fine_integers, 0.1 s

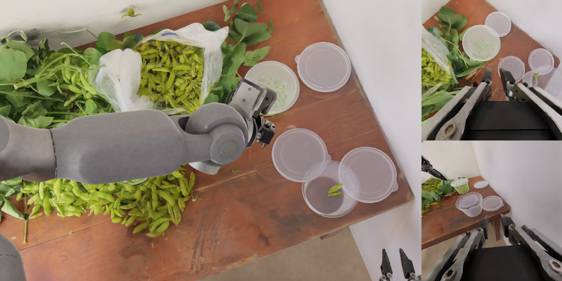R 232 -338 116, 87 0 -49, 0 -100 0, 30. L 494 -107 129, 37 -34 -87, -55 -83 9, 19. Camera 103 6 1284, 29 -1 -96, -2 -100 0
23246,-33846,11585,-27123,-34,-15779,3042,49420,-10716,12883,27180,-7928,6811,1855

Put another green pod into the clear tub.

23250,-33859,11582,-27114,-43,-15785,3000,51730,-7765,12592,27776,-6961,6615,1880
